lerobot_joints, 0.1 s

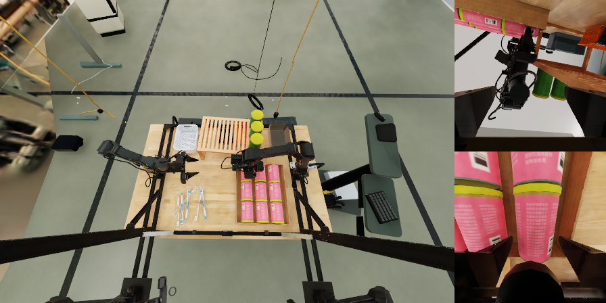R joints -2 109 78 -59 -1 -91, 9 -116 63, 0 0 -100, 1 100 0, 80. L joints -14 36 5 20 -21 -16, -7 183 163, 12 -97 -19, 97 16 -20, 80. Camera -287 -8 1014, 40 2 -91, 1 -100 -1
{"right_j1.pos": -1.9, "right_j2.pos": 108.6, "right_j3.pos": 77.6, "right_j4.pos": -59.0, "right_j5.pos": -1.0, "right_j6.pos": -91.3, "right_grip.pos": 100, "left_j1.pos": -14.1, "left_j2.pos": 36.4, "left_j3.pos": 4.5, "left_j4.pos": 20.0, "left_j5.pos": -21.5, "left_j6.pos": -15.9, "left_grip.pos": 100}

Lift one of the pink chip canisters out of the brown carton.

{"right_j1.pos": -1.8, "right_j2.pos": 109.4, "right_j3.pos": 75.7, "right_j4.pos": -56.3, "right_j5.pos": -1.2, "right_j6.pos": -91.2, "right_grip.pos": 100, "left_j1.pos": -15.1, "left_j2.pos": 41.3, "left_j3.pos": 4.8, "left_j4.pos": 26.6, "left_j5.pos": -20.6, "left_j6.pos": -11.6, "left_grip.pos": 100}
